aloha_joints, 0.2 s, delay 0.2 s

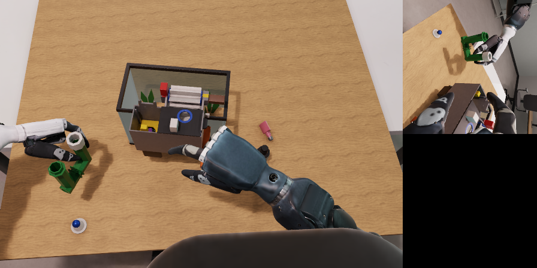R joints -38 -18 29 -38 -37 20 32, 357 61 294, 29 79 -54, 43 40 81, 42, tips 11 89 175, 12 146 182, -3 97 122, -22 100 124, -41 101 123. L joints -67 68 -83 24 -41 -26 -36, 444 267 167, -33 -63 -70, 90 -43 -4, 23, tips -10 97 174, -10 140 186, 4 98 123, 23 100 124, 41 103 123. Camera 109 34 886, 45 -2 -89, -5 -100 0
[-1.174, 1.185, -1.445, 0.420, -0.713, -0.447, -0.621, 0.24, -0.010, 0.097, 0.174, -0.010, 0.140, 0.186, 0.004, 0.098, 0.123, 0.023, 0.100, 0.124, 0.041, 0.103, 0.123, -0.660, -0.311, 0.515, -0.669, -0.653, 0.340, 0.552, 0.43, 0.011, 0.089, 0.175, 0.012, 0.146, 0.182, -0.003, 0.097, 0.122, -0.022, 0.100, 0.124, -0.041, 0.101, 0.123]

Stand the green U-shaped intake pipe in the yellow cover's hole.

[-0.971, 1.227, -1.293, 0.309, -0.922, -0.426, -0.614, 0.00, -0.010, 0.097, 0.174, -0.010, 0.140, 0.186, 0.004, 0.098, 0.123, 0.023, 0.100, 0.124, 0.041, 0.103, 0.123, -0.623, -0.233, 0.436, -0.661, -0.685, 0.279, 0.644, 0.41, 0.011, 0.088, 0.175, 0.012, 0.146, 0.182, -0.003, 0.097, 0.122, -0.022, 0.100, 0.124, -0.041, 0.101, 0.123]
